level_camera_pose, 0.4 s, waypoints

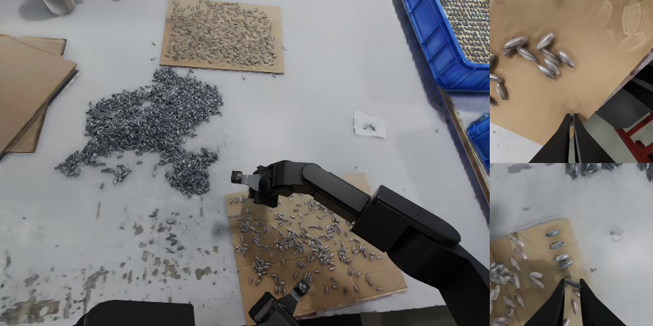R 97 781 248, -35 94 5, 11 -1 99, 15. L 141 794 -56, 8 99 7, 71 -1 -71, 4. Camera 820, 9 91 40, 100 -10 0
R524695312465594505511499599015 L535698236508599507571499429004

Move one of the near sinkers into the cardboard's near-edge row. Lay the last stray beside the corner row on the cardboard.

R525698311466594504511499599008 L535698236507599507571500429000
